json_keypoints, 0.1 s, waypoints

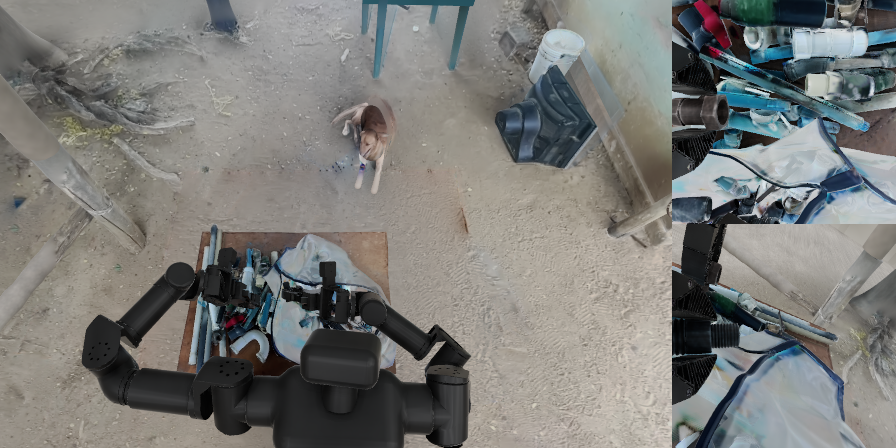R 370 187 193, 35 75 -56, 38 -66 -65, 30. L 330 306 183, 8 -29 -95, 3 -96 29, 30. Camera -86 -3 1465, 50 3 -87, 4 -100 -1
{"right": {"points": [327.8, 97.3, 260.0, 360.7, 203.8, 208.9, 379.7, 170.4, 176.4]}, "left": {"points": [319.8, 340.1, 297.3, 330.8, 281.9, 190.0, 329.1, 329.5, 175.5]}}

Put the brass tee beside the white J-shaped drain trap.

{"right": {"points": [324.5, 117.7, 252.4, 359.4, 213.4, 188.3, 369.3, 200.2, 177.0]}, "left": {"points": [271.5, 341.9, 279.1, 279.9, 303.8, 165.1, 279.2, 323.2, 160.4]}}
